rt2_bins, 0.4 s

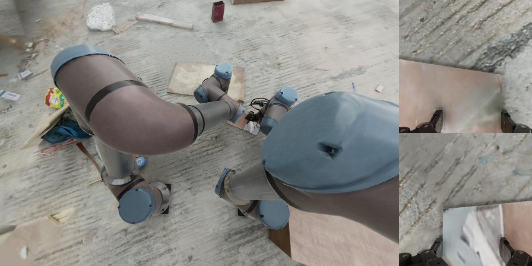R 411 -301 5, 2 4 -100, 51 86 4, 78. L 523 -83 6, -2 -4 -100, 30 95 -4, 78. Camera 95 12 737, 34 2 -94, 3 -100 -1

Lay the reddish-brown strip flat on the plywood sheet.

0 128 128 145 128 128 128 29 128 128 145 128 128 128 30
